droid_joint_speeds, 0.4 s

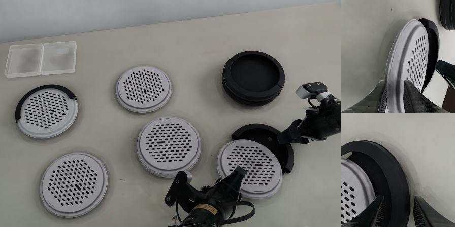R joints -33 113 -54 40 55 -77, 295 -353 34, 16 55 -82, 30 -82 -49, 33. L joints -72 124 -70 -76 -23 -37, 191 -185 55, 53 -56 -64, 42 -48 77, 19. Camera 7 -28 709, 50 -8 -86, -16 -99 0

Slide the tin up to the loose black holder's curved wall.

[0.00, 0.00, 0.01, 0.01, -0.01, 0.00, 0.66, -0.03, 0.02, 0.10, 0.17, -0.04, -0.21, 0.67]
